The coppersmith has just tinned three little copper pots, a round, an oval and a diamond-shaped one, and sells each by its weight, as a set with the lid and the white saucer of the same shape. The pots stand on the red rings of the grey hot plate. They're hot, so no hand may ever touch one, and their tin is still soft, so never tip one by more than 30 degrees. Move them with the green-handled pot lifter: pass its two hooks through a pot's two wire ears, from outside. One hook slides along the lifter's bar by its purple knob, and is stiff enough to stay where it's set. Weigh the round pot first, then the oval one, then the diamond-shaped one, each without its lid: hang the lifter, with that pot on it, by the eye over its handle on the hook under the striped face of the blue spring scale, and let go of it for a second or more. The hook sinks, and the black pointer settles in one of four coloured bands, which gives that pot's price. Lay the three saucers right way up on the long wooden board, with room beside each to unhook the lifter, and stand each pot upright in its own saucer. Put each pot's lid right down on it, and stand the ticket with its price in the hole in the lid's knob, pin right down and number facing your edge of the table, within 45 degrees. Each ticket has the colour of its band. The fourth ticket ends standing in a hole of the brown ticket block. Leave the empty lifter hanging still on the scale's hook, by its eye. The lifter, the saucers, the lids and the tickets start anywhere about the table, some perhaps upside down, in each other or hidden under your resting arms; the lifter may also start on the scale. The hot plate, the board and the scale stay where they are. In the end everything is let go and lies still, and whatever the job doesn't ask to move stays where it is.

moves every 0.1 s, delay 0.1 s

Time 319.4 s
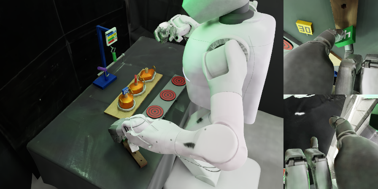C543 R527637501495516401600496494044e632656542 L474707403499599513408494538008e551629335

hold
L500500500
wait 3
L500500500500500500527
L500500500500500500527
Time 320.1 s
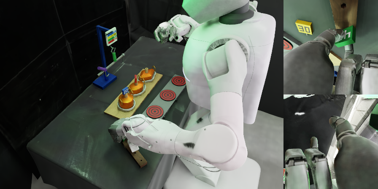C543 R527637501495516401600496494044e632656542 L474707403499599513408494538011e551630336

L500500500500500500516
hold
hold
hold
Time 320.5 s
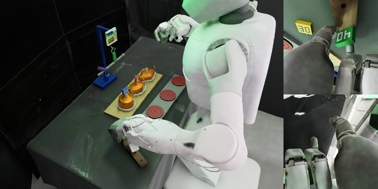C543 R527637501495516401600496494044e632656542 L474707403499599513408494538029e551629335

hold
L500492500
L500484500
L509477505
L517473510
L521475513
